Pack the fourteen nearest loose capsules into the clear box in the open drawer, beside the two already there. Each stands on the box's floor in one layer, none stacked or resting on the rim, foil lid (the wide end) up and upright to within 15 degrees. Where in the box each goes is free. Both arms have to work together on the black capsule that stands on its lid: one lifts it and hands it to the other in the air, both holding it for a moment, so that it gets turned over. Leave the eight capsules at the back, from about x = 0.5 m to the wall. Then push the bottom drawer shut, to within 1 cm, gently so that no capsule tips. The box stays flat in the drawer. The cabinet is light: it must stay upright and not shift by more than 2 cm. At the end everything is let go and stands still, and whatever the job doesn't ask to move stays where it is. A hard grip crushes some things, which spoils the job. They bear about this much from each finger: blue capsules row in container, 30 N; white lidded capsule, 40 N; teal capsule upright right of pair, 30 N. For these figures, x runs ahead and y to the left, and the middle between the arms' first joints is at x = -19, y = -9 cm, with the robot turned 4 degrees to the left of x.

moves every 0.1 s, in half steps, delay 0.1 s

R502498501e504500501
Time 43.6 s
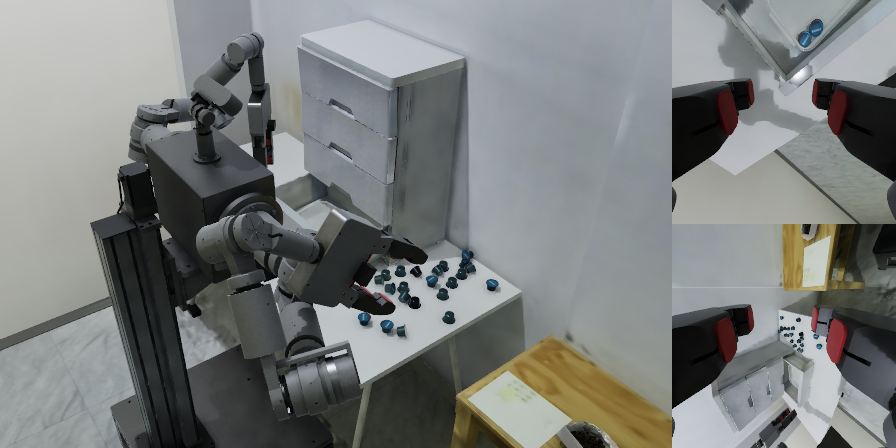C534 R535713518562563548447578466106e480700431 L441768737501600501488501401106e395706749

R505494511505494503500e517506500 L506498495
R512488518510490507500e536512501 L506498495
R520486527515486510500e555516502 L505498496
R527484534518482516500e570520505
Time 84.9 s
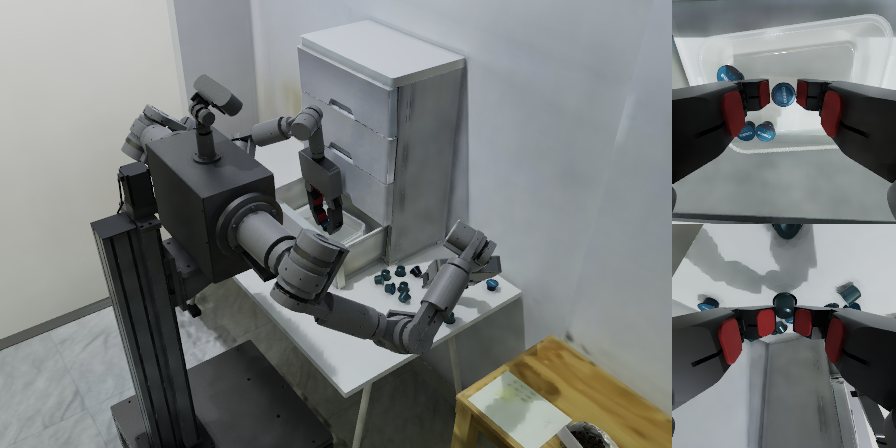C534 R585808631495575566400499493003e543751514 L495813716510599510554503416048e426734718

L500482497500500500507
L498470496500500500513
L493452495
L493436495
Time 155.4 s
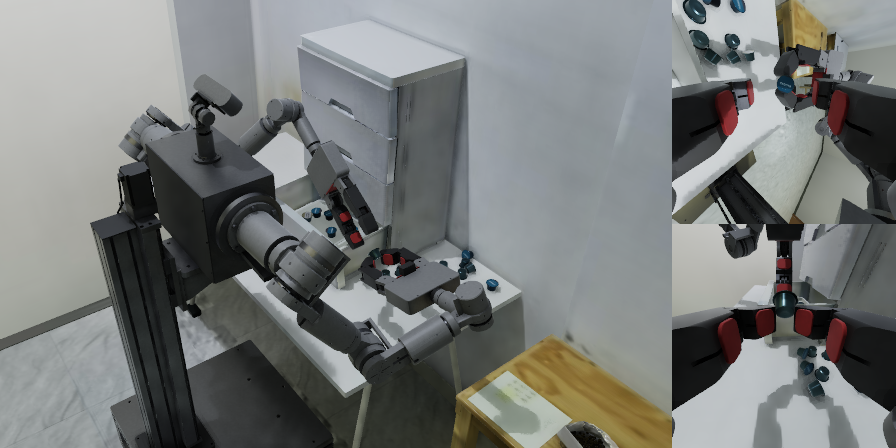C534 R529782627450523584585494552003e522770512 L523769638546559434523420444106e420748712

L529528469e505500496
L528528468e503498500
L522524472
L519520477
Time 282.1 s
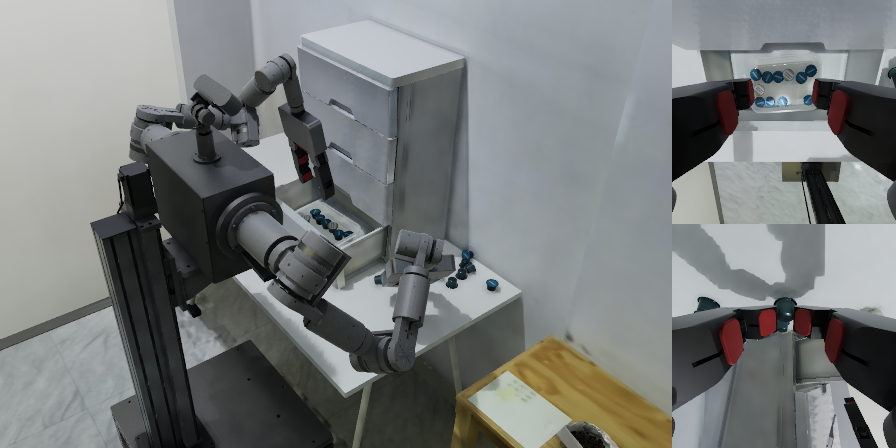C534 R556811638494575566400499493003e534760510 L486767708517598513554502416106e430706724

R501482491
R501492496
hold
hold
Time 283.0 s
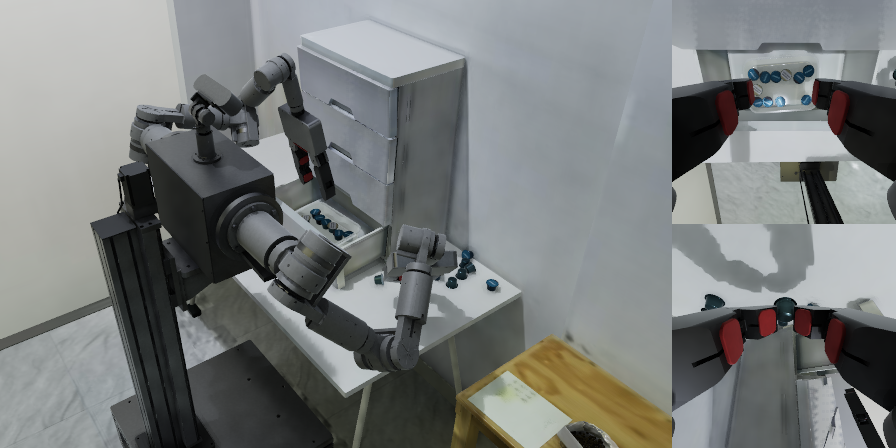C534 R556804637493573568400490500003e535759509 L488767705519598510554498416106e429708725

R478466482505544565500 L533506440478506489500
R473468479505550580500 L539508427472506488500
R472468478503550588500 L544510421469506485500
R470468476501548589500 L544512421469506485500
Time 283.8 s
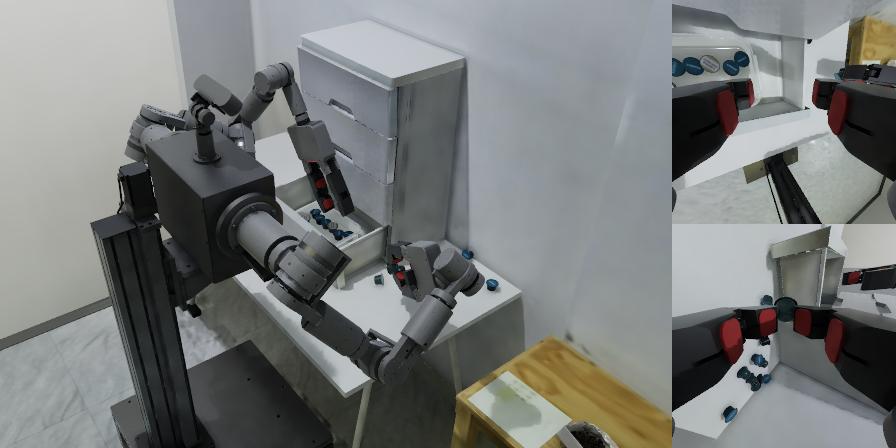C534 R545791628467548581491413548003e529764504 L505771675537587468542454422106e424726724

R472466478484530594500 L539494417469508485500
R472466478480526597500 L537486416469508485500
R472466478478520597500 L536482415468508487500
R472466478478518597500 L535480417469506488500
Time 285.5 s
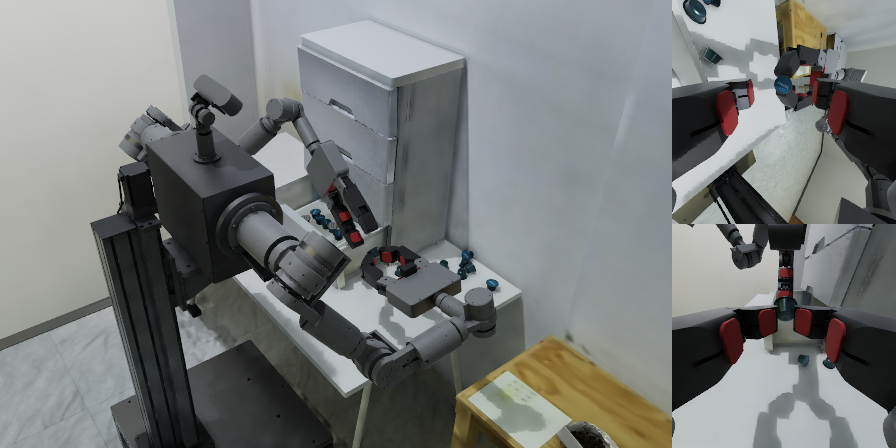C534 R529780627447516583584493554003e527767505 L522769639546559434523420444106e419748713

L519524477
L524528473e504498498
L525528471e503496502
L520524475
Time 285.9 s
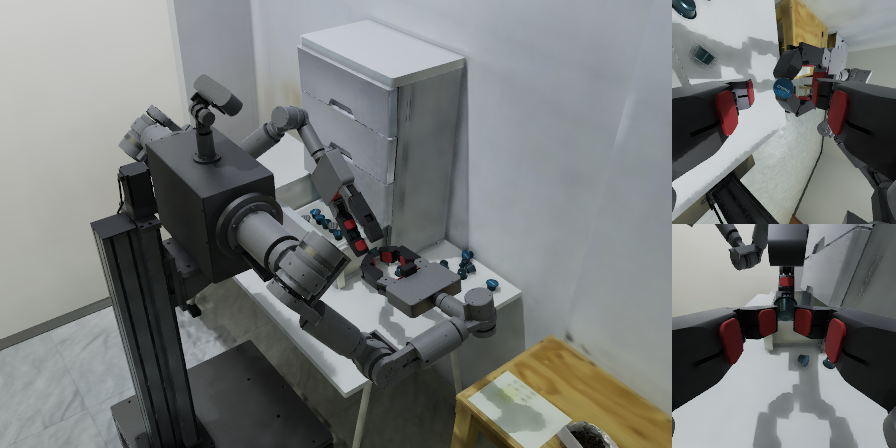C534 R529780627447516583584493554003e527767505 L526774632546559433522420445106e420749710

L515520479
L511514488500500500495
L507506490500500500495e500492510
L503504495500500500489e498490516
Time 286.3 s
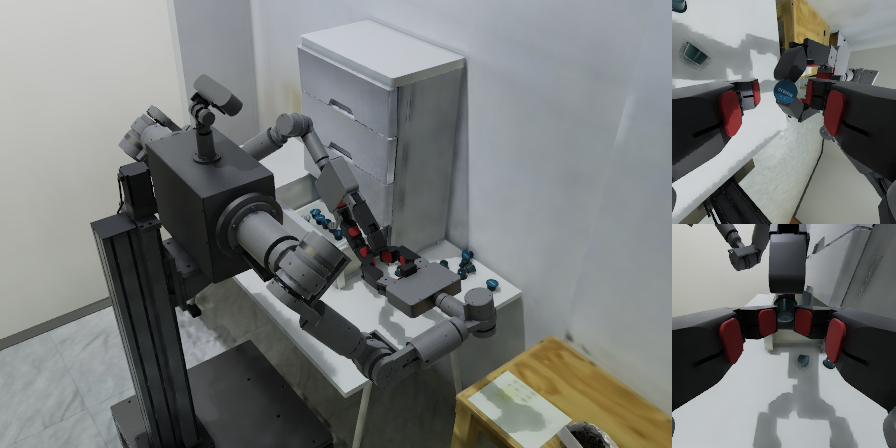C534 R529780627447516583584493554003e527767505 L529777630546559434523420444105e421749710

L502500494500500500489
L501502498500500500489
L500500500500500500489
L501502498500500500489
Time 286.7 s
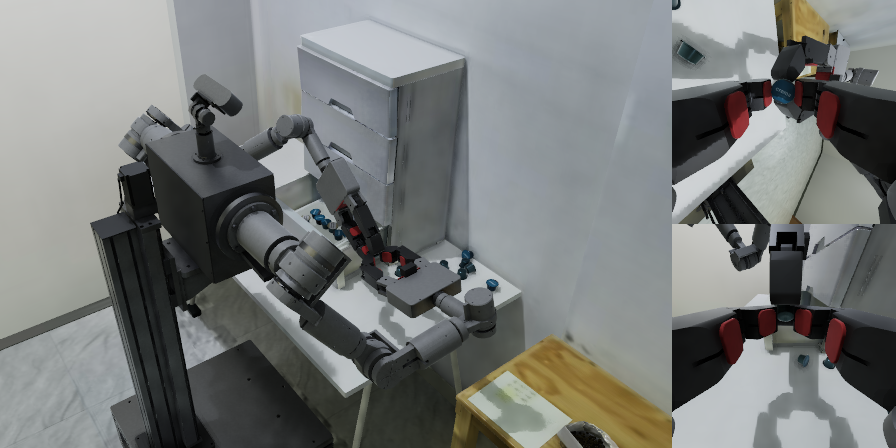C534 R529780627447515583584494554003e527767505 L529777629546559434522420445073e421748711

L502504497500500500489e499492512
L503504495500500500489e500490514
L502504497500500500489
L501502498500500500489
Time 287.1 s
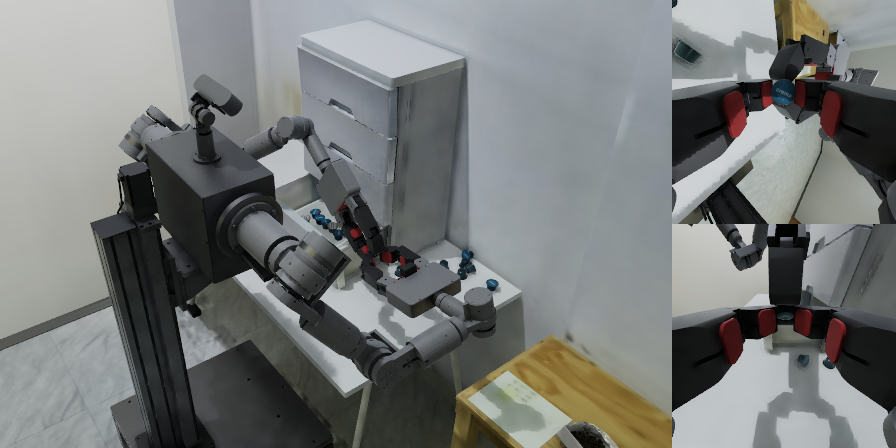C534 R528780628447515583584493554003e527767506 L530777628546558433522420445024e420747713

L500500500500500500493
L502500501500500500495
L500502500500500500495
L500502500500500500495
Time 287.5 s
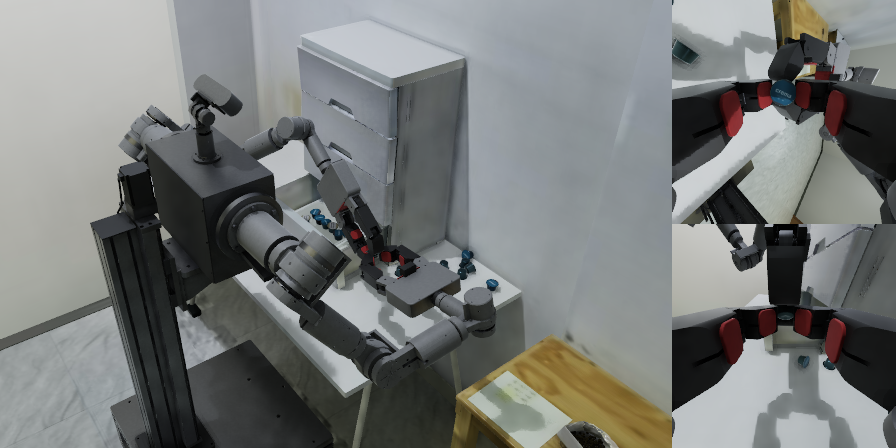C534 R528780628447515583583493555003e527767506 L530778627546559433522420445019e420747713

L500500500500500500505
hold
R501500498
R503500495500498500540
R505500493500500500540
R506498492500500497540 L500500500500500500505
R506496492501500498540 L500500500500500500505e499490512
R506498492500500500540 L495492507e497488518
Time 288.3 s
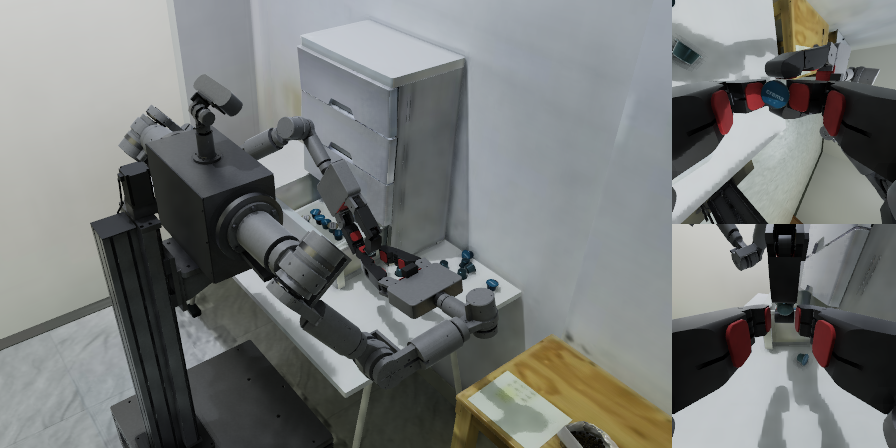C534 R530780626447516583584493555082e528766505 L530778628546559434522420444002e420746714

R506498492500500500525 L490486515
R513498482504498488509 L477472535
R522498472506496475500 L465460549
R523502482512490445500 L456462569511500505500
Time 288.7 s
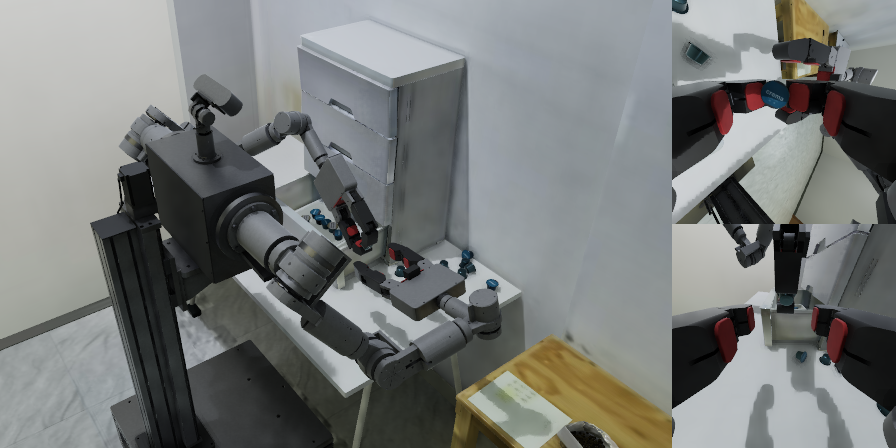C534 R531780623447518583582488555106e529765504 L526774633546559434523420444002e419744718

R517508497517486421500 L450472585517500510500
R512516511519478408500 L448486601528502515500
R509518519519472401500 L447502609537502521500
R508518520516466401500 L447512612541502522500
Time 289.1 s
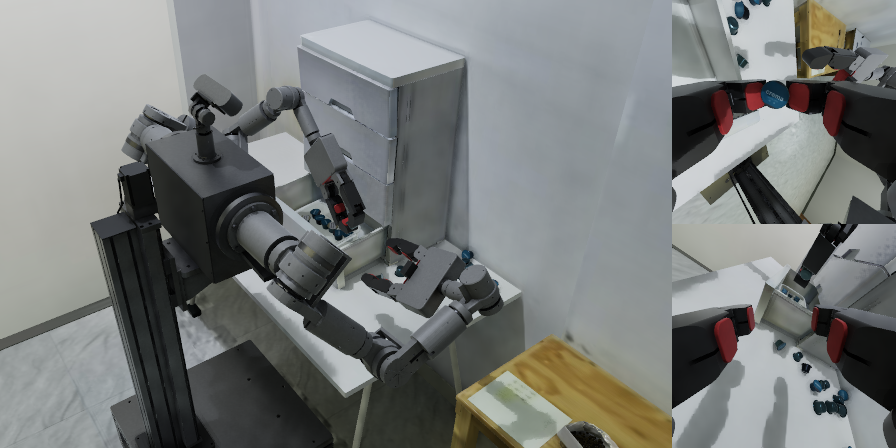C534 R535783623454541579545434560106e532762505 L515770654538575446530435430002e420729727

R504516522515460403500 L444520613543502523500
R507518522511452405500 L447536609543502523500
R507518522510448407500 L450548605543502523500e528462481
R508518523506442409500 L450560602541502522500e531486470
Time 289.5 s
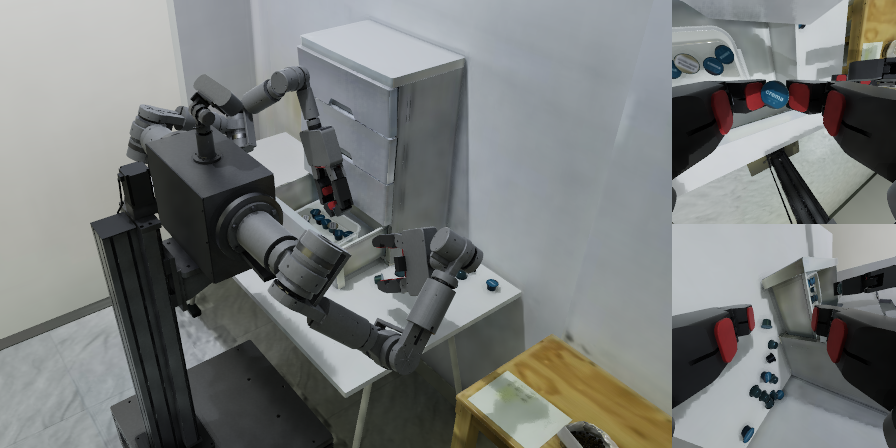C534 R537786628465562570471422555106e538757511 L503777678523593472538465414002e425714728

R505518523503438414500 L450566597541502522500
R508516523497434417500 L456570589539502521500
R507516522495430420500 L459572581535502520500
R507514522492424425500 L474572557522500513500e512546469
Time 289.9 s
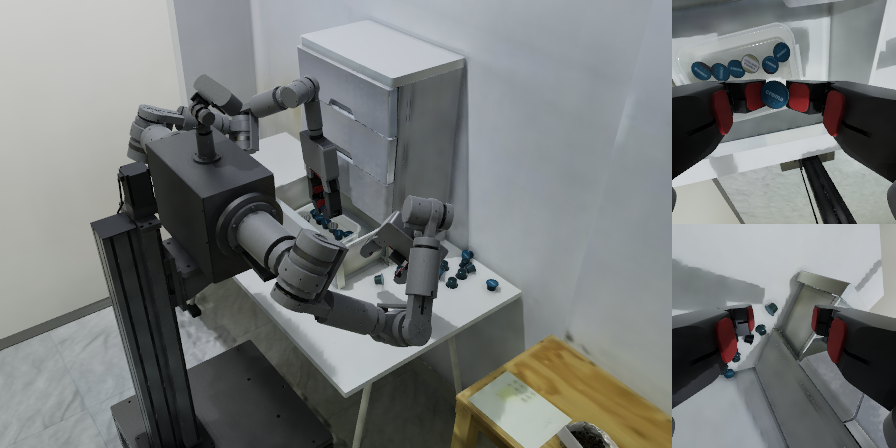C534 R538790632479580555412459525106e544747524 L494792697508600499539496408002e429715723

R507516522488422427500 L487570535514500508500e506564470
R507516525484418432500 L496552517506500502500
R505516523481414437500 L499534504
R505514523476412444500e470442608 L502516501e501522488
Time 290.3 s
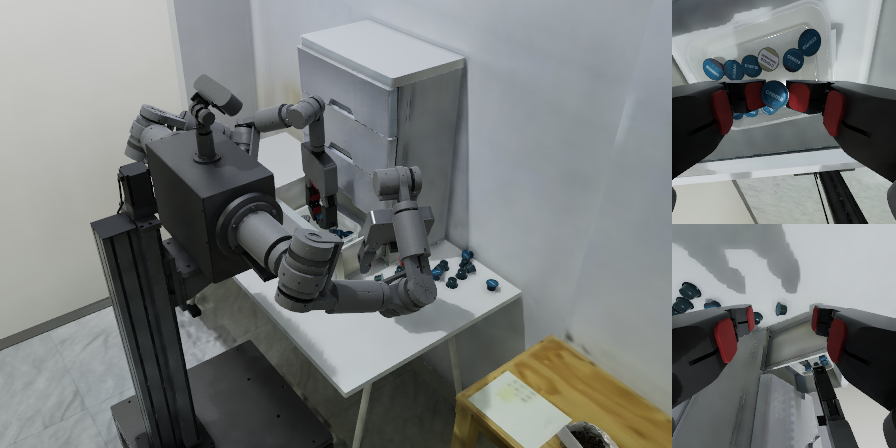C534 R539794637494593537405507468106e545734542 L492802701505600505539502408002e431722719

R505516523471412448500e443460619 L502504501e504516483
R498522528473424459500
R491530530478438469500
R484538533486464482500
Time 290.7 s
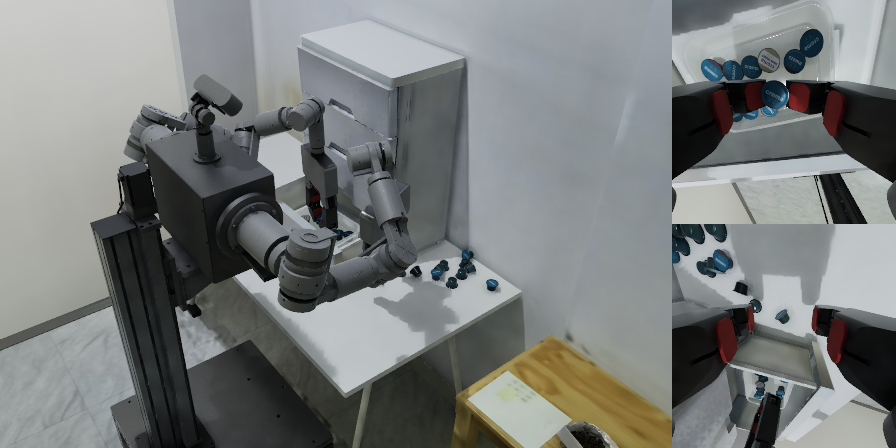C534 R539799642508598520442520421106e536727561 L492803702505600505539503408002e430725718

R479542537494482491500
R483532527498492496500
R490522517 Le504506491
R494510508 Le504506491
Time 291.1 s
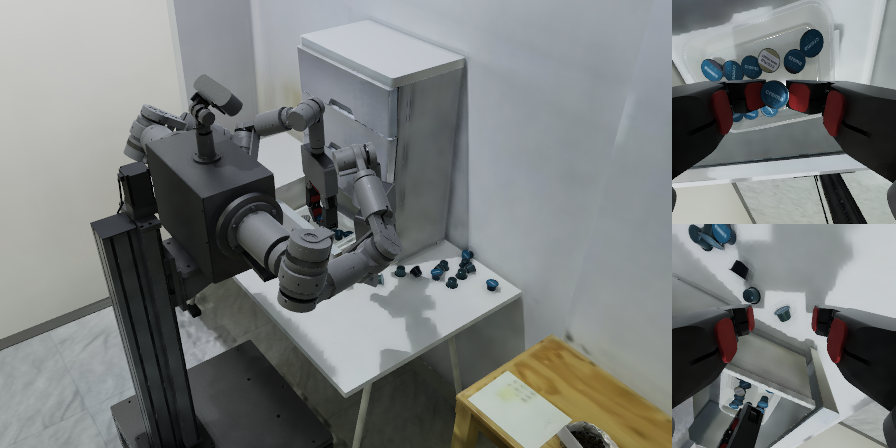C534 R536806647511598517450520416106e530726567 L492803702505600505539503408002e430725717

hold
hold
hold
L501504498500500500507
L502508497
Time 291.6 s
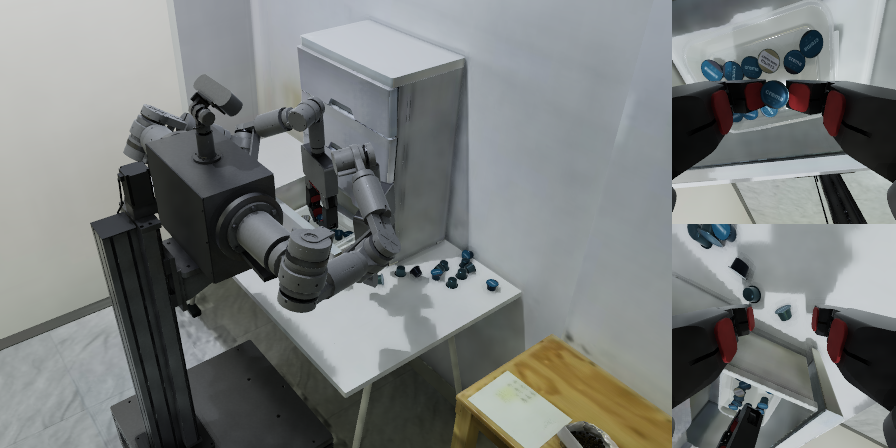C534 R536806648511598517450520416106e529726567 L492804702505600505539503408002e431726717

L505518493
L507528490
L506532492
L505534493
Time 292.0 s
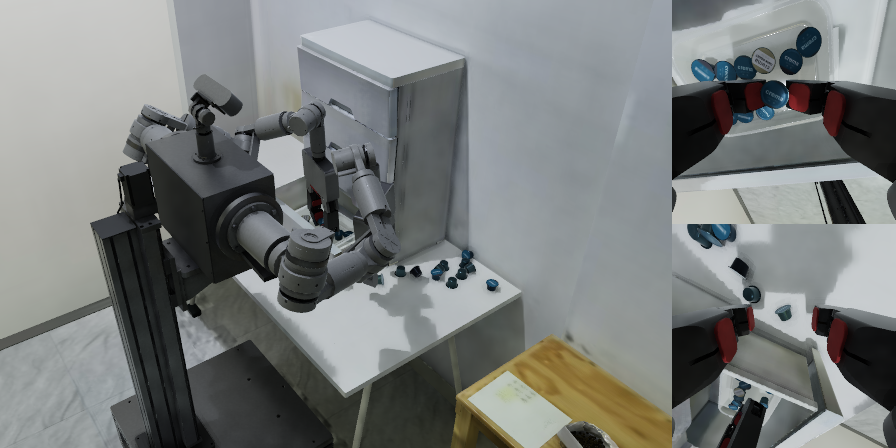C534 R536806648511598517450520416106e529726567 L493808700505600505539503408002e430728716

R501500498500500503500 L502530497
R502500497501498508500 L500528500
R502500497501494513500 L502518501
R505502493503494517500 L502512501
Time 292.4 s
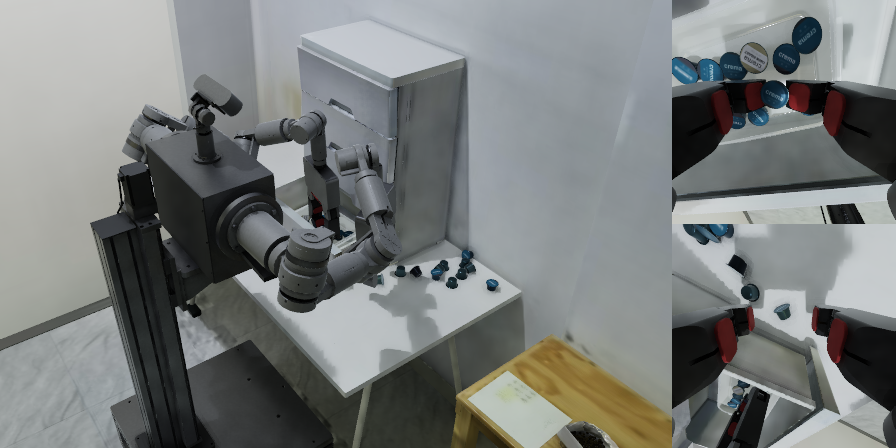C534 R536806647505598517451517415106e531726566 L493814699505600505539502408002e430731715

R503512495501494516500 L509504509500490500500
R505520496501496513500 L517500517500480500500e509496487
R502528501501498506500 L524498525498472499500
R498534503 L530496526497468498500
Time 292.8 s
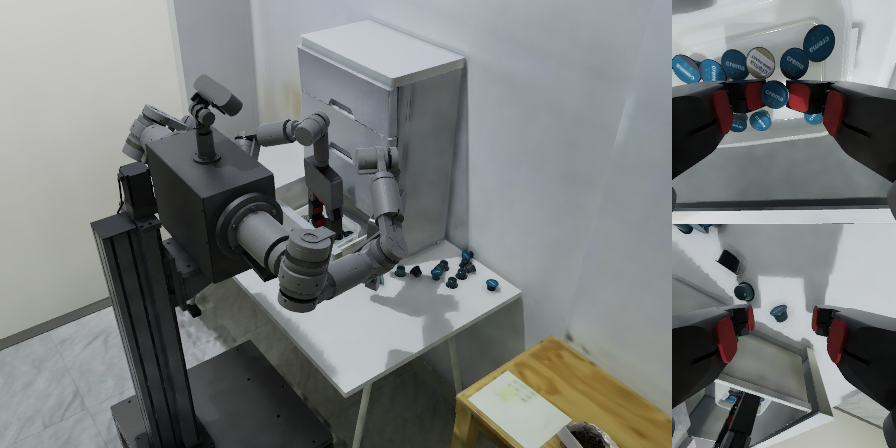C534 R537809647497598519452515414106e533727564 L496815703504600505550502413002e430730714

R499534502 L523496523500474497500
R500530503 L516498516502484497500
R502516501 L507500507501492498500
R500504500
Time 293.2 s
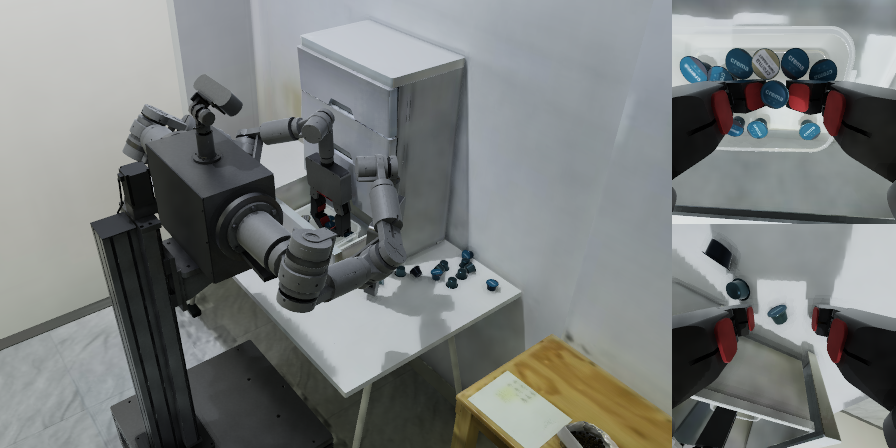C534 R536816647496598518452514413106e532730563 L500814706506600506561502421002e432729713

hold
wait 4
R500506500 L489500502499502502500
R500512503 L479500505498504503500
R500508503500500500495 L468502507
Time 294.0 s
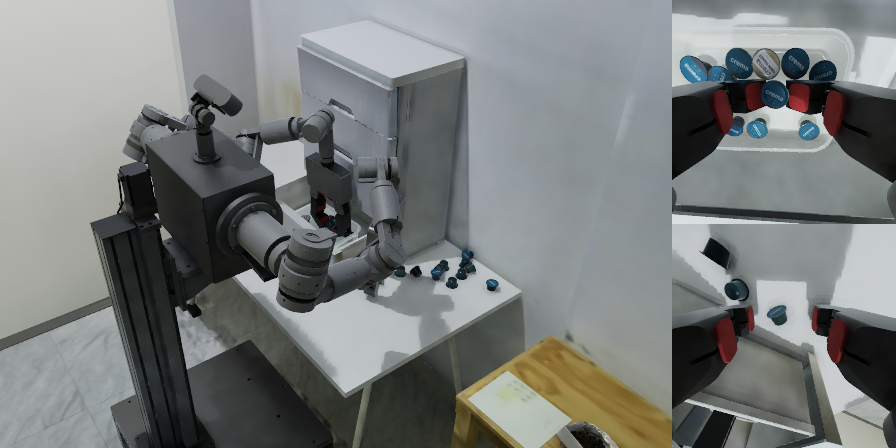C534 R536816648497598518452515413106e532730563 L498814706505600505560501420002e430730714

R500506500500500500495 L463502508500504500500
R500504500500500500495 L457504509500506500500
R500504500500500500495 L456504510500506500500
R499502502500500500495 L460504508502504501500
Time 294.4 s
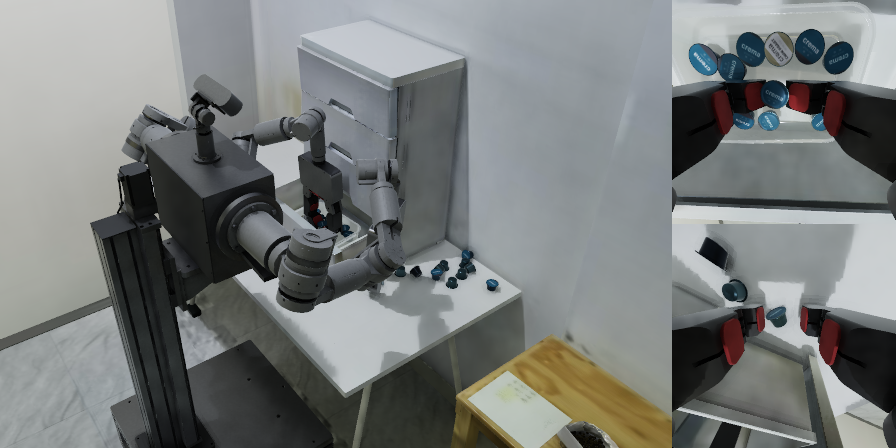C534 R536817648497598518452515414096e532731563 L490814708506600505557501418002e426734718

R499502502500500500495 L465504507502504501500
R500504500500500500495 L477502505
R500504500500500500495 L484502506
R502504501500500500495 L503500510499498502500
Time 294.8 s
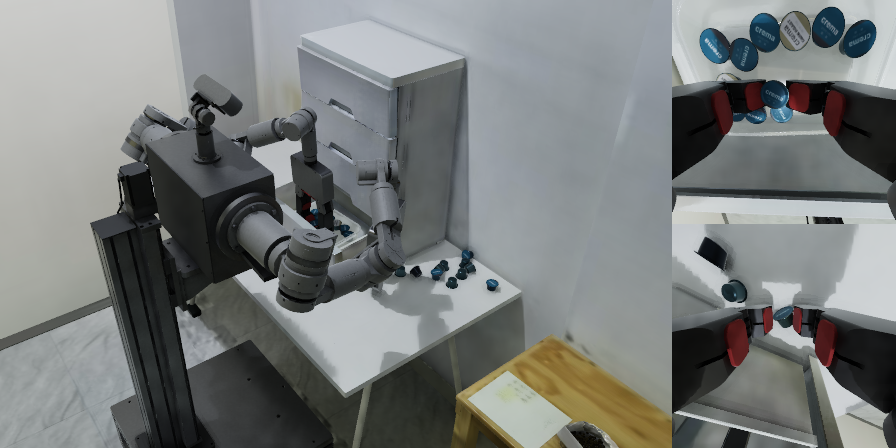C534 R536818648497598518452515414055e532731563 L485814709505600505556502417002e423736720

R499504502500500500495 L520498514499492502500
R499504502500500500495 L532496520498488499500
R500504500500500500495 L538494522500488497500
R500502500500500500495 L529496518500490500500
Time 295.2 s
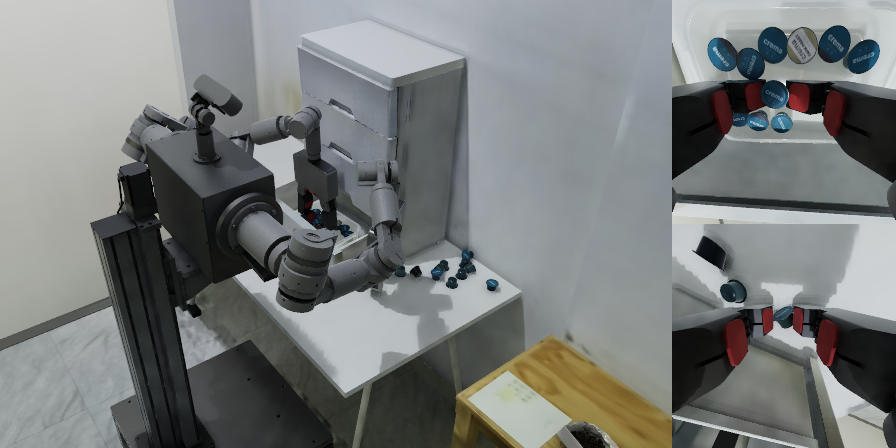C534 R536819648497598518452514414033e532731563 L489814714504600505562502422002e425733720

R500502500500500500495 L521498512500494500500
R500500500500500500495 L512498496
R498504503500500500495 L507500480
R498504503500500500495 L505500469
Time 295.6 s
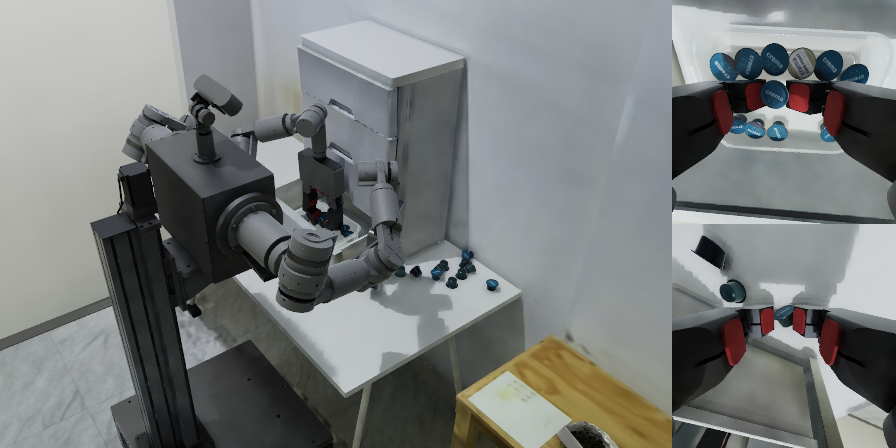C534 R536819648497598518452514414019e531732563 L493814713504600505564501423002e427731718

R500506500500500500495 L505502465500498500500
R500506500 L506502460
R499506502 L506502457
R500502503 L505500462e508498489
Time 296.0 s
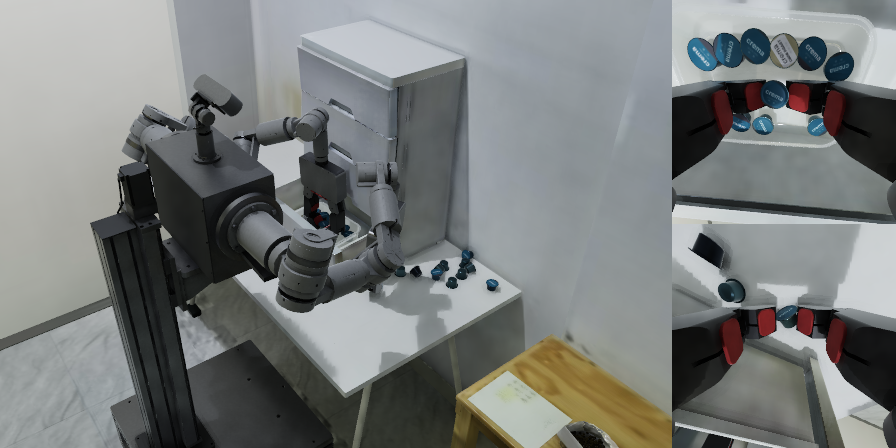C534 R536820648497598518452514414011e531732563 L494814706504600505565501424002e429732715

L506500467e507496493
R501494498 L498502482500498500514
R500488497 L493500495498498499506
R500472497 L494500501500500500507
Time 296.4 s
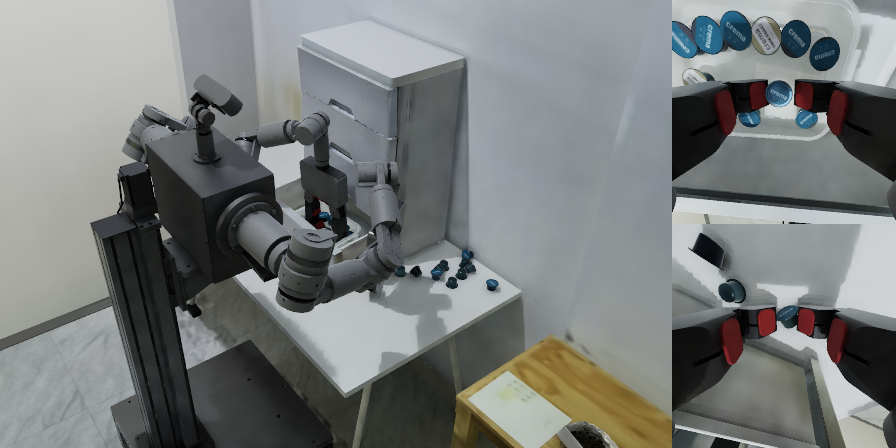C534 R536820648497598518452514414011e531731563 L495813700506600505565500424032e430732713

R501460496 L494500501500500500495
R501454496 L497498500500500500516
R501454496 L500500500500500500524
R501468498 L500500500500500500511
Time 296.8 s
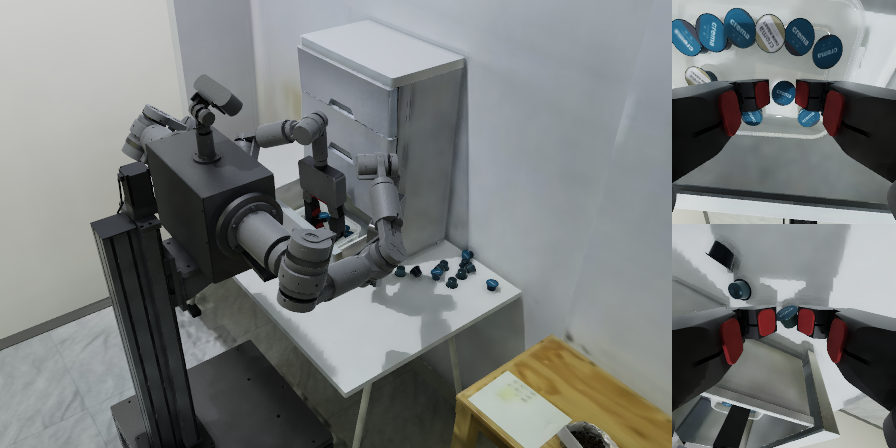C534 R536812647497598518452514413011e532728563 L494814701505600505565501424034e430732714

R500480500 L500498500500500500513
R500490500 L500494500500500500522
L500492500500500500513
L498478496500500500505
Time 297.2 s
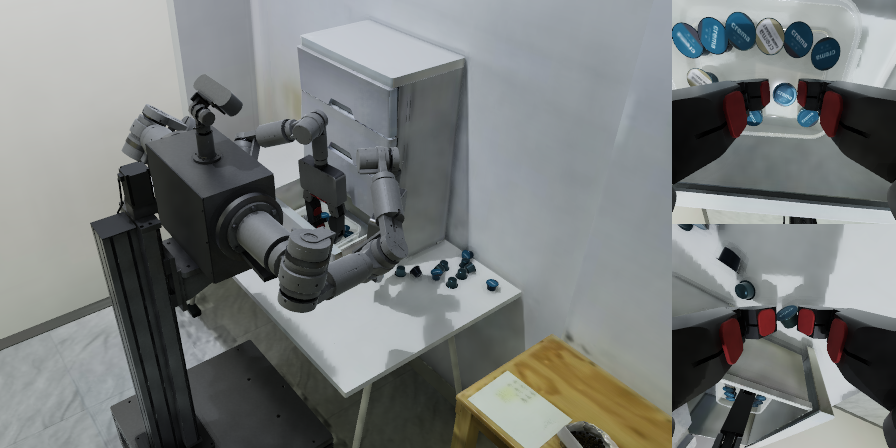C534 R536808647497598518452515413011e533726564 L494813701505600505565501424045e430731714

L498466496500500500509
L498450499500500500505
L498436496
L496416495500500500509
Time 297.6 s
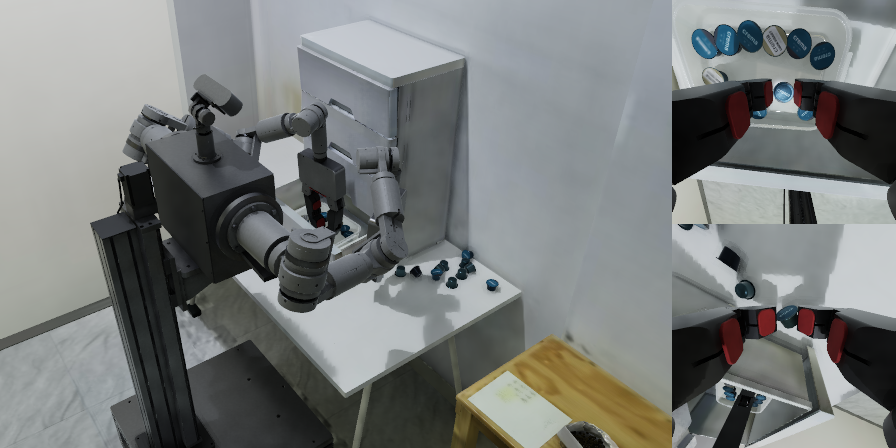C534 R536808647497598518452515413011e533726564 L493804701504600506565501424058e432726714

L495404497500500500505e517432507
L491396506503504495507e507432517
L486392517506510492524
L481402523510514490525
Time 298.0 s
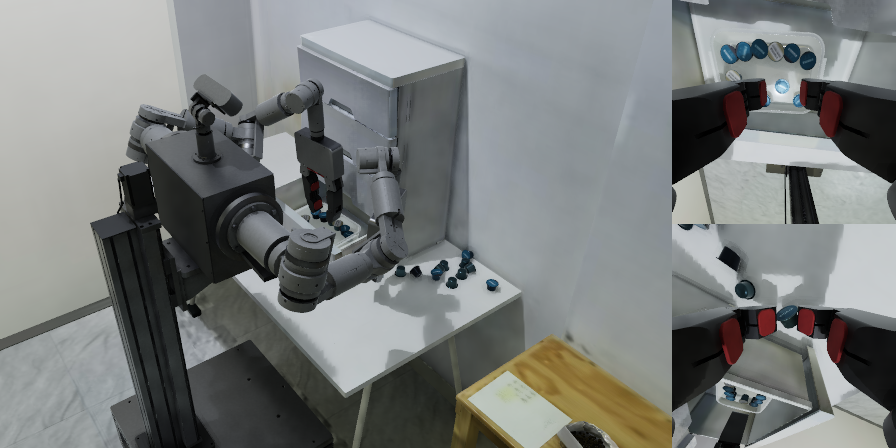C534 R536808647497598518452515413011e533726564 L491783701508599507563501422051e434715716

L480410528512514486539
L480434525510512490523
L482452522509510491514e482470532
L491472513505506493506e483474527
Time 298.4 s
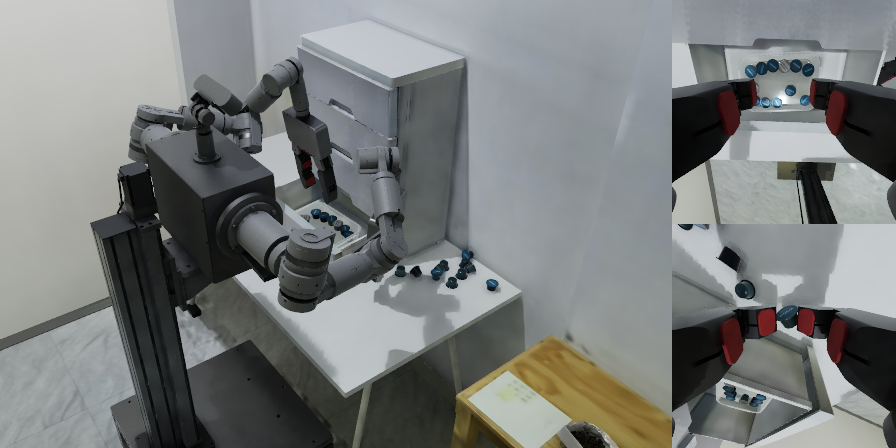C534 R536808647497598518452515413011e533726564 L488768706516598513555502417106e433709719

L495486507
L500496500
hold
hold
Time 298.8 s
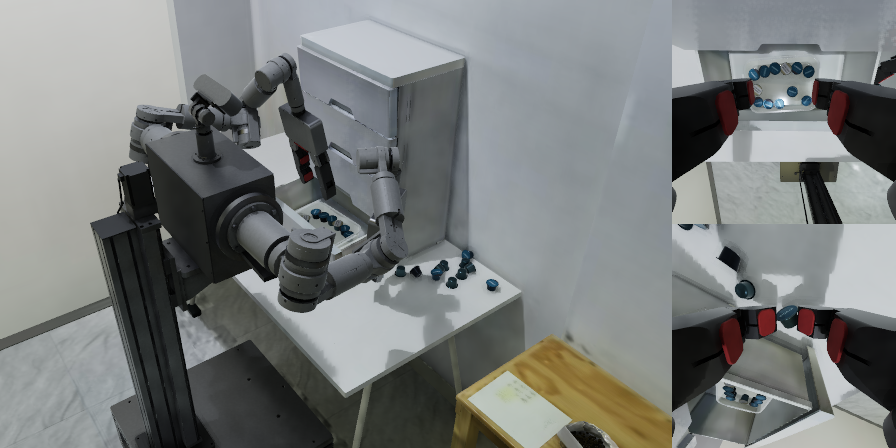C534 R536808647497598518452515413011e533726564 L487766707518597513554501416106e431706722

hold
R500492497502506501500 L502500494
R500486497500510503500 L504502491498502499500
R497476493502534511500 L512502476494502498500
R498468486502558518500 L519504467491502499500
R497466480501580526500 L525506454488504496500
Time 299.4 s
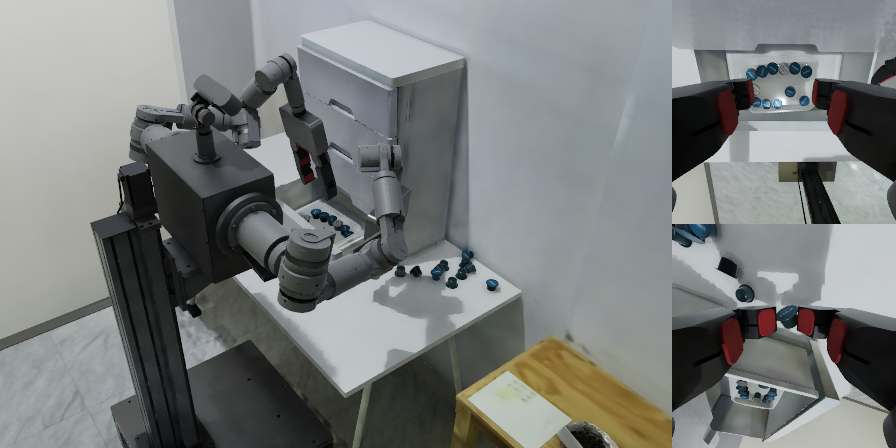C534 R535803646494598521432511428011e534728563 L489766704519598510554499416106e431707722

R499470474502594528500 L532508442485504494500e502508497
R499472474500598532500 L536510432482504494500
R499472474498596533500 L538510429482504494500
R499470474496596537500 L539510427482504494500
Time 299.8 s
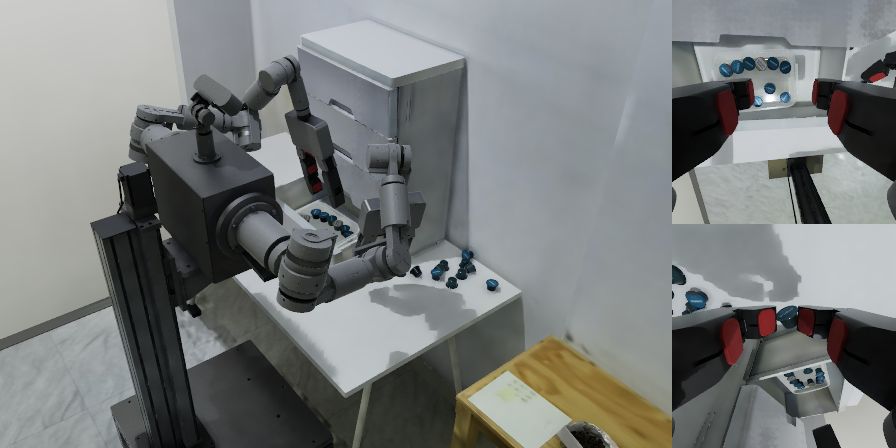C534 R535796641489596527401492490011e535732559 L496769690523597498551486415106e432709720

R496470475497596539500 L539510427480506493500
R496470475495596538500 L538508429480506493500
R496470475494594540500 L538506429482504494500
R497470476492592543500e512512479 L539500427482504494500
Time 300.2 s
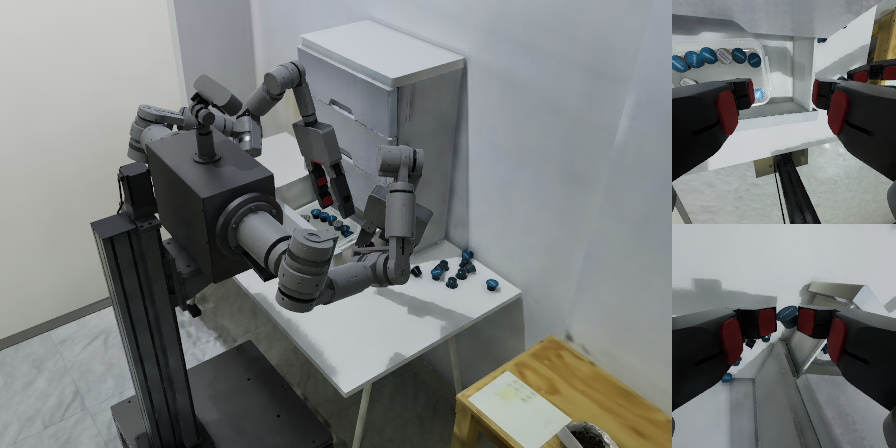C534 R535790636484593534425466556011e535737556 L504770676527595484547472416106e434713717

R497472476490592545500e516508477 L538496426483504496500
R499470474488592545500 L537490428483504496500
R496470475488592545500 L537484428483504496500
R499470474486590547500 L537480428483504496500
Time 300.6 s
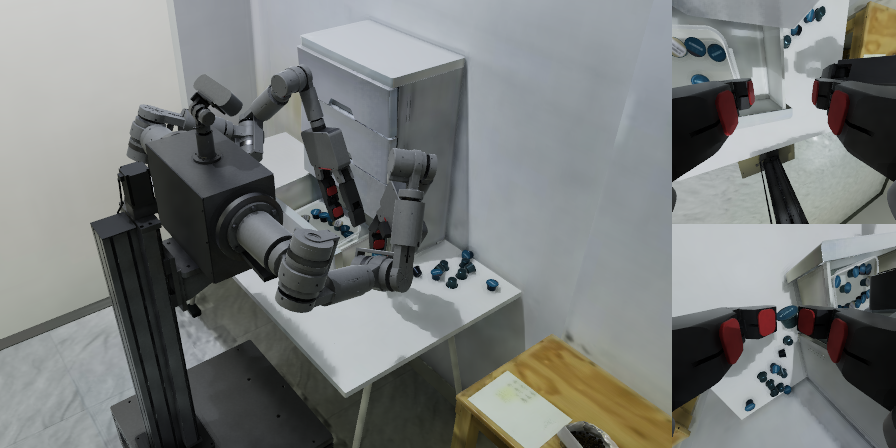C534 R534784631479590539481457588011e537739553 L511769663529592473544462419106e436715713

R496472475484588550500e517504476 L535478427485504494500
R496470475483588552500e525502469 L534484431486504495500
R499470474483586552500 L533488433486504495500e506492492
R496478482482578549500 L529496442488502496500e502494497
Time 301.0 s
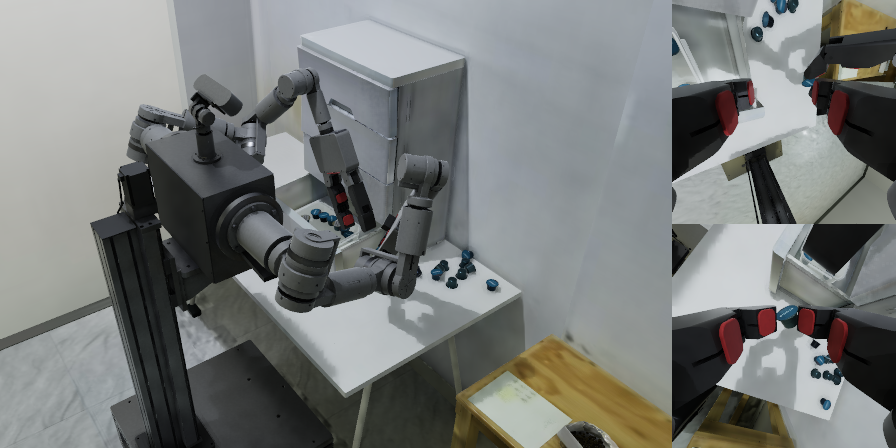C534 R533778626474586544554475581011e538741550 L519766647531587462540452422106e438715708

R492486487484572547500 L525504451491502499500
R487508501488550534500e504520471 L519510467
R485528514493530520500e504526463 L515512476497502498500
R487530515497512508500 L509510484e496500509
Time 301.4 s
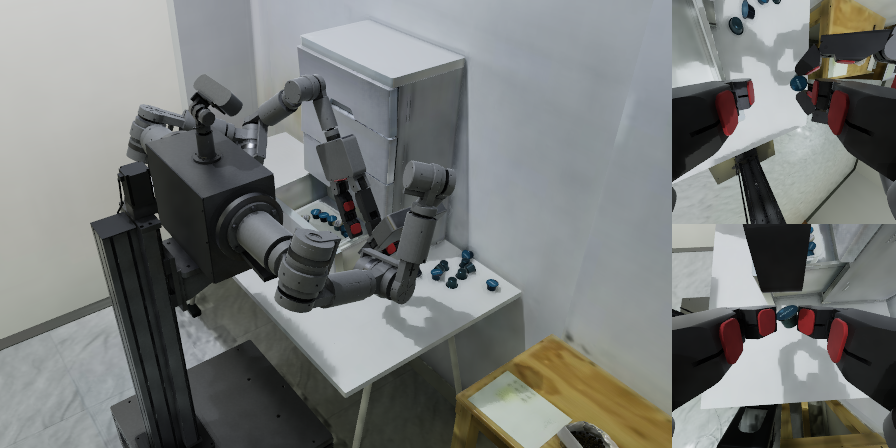C534 R531777625471582548587502550011e537743549 L524766639532585457539447425106e439715707

R489524512 L505510493e495492514
R495514507 L502504497
R500504503e506500492
Re507498493
